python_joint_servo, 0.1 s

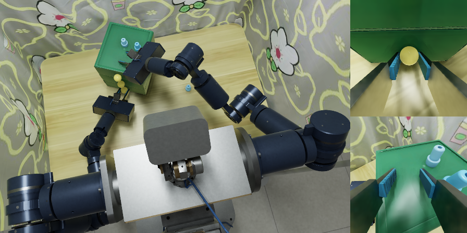R joints 145 -111 -117 -69 17 70 -4, 493 108 247, 58 58 -58, 70 -71 0, 42. L joints 93 102 84 87 -37 -38 -120, 440 160 40, 77 -39 -50, -46 -89 0, 31. Camera -36 22 1227, 25 -5 -97, -21 -98 0
right.servo_j([2.537, -1.942, -2.046, -1.198, 0.305, 1.228, -0.067])
right.gripper.move(0.042)
left.servo_j([1.618, 1.783, 1.457, 1.515, -0.645, -0.666, -2.092])
left.gripper.move(0.031)

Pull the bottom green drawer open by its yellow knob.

right.servo_j([2.549, -1.951, -2.045, -1.187, 0.303, 1.246, -0.068])
left.servo_j([1.618, 1.781, 1.458, 1.515, -0.646, -0.667, -2.092])
left.gripper.move(0.000)
